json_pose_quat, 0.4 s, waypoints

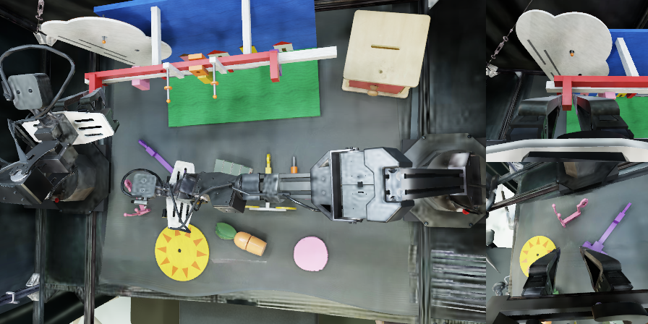R -57 164 81, -17 69 -70, 97 -1 -25, 40. L 154 201 321, 77 4 -63, 5 -100 0, 12. Camera 1 -209 875, 5 23 -97, 1 -97 -23
{"right": {"position": [-0.057, 0.164, 0.081], "rotation": [0.343, -0.687, -0.615, -0.180], "gripper": 0.040}, "left": {"position": [0.154, 0.201, 0.321], "rotation": [0.010, -0.903, -0.023, -0.429], "gripper": 0.012}}

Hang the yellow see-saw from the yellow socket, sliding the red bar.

{"right": {"position": [-0.035, 0.107, 0.093], "rotation": [0.284, -0.795, -0.517, -0.143], "gripper": 0.043}, "left": {"gripper": 0.000}}
